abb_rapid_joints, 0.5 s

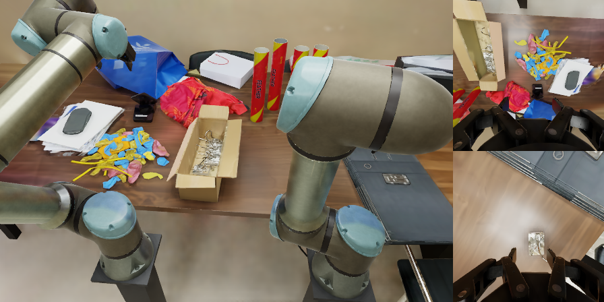R joints 73 -102 139 -127 -89 -141, 344 -268 79, -1 1 -100, -82 -57 0, 62. L joints 73 -127 112 -103 -82 -16, 370 369 423, 48 1 -88, -2 100 1, 87. Camera -429 -25 822, 75 6 -66, 8 -100 0
T_ROB_R: MoveAbsJ [72.8,-102.2,139.3,-126.9,-89.2,-141.5], vmax, fine, tool0;
T_ROB_R: g_MoveTo 62.2;
T_ROB_L: MoveAbsJ [72.9,-127.1,112.0,-102.8,-81.6,-15.7], vmax, fine, tool0;
T_ROB_L: g_MoveTo 86.9;

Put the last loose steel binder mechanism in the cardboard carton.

T_ROB_R: MoveAbsJ [70.5,-103.1,141.1,-128.3,-89.7,-144.8], vmax, fine, tool0;
T_ROB_R: g_MoveTo 62.1;
T_ROB_L: g_MoveTo 87.6;
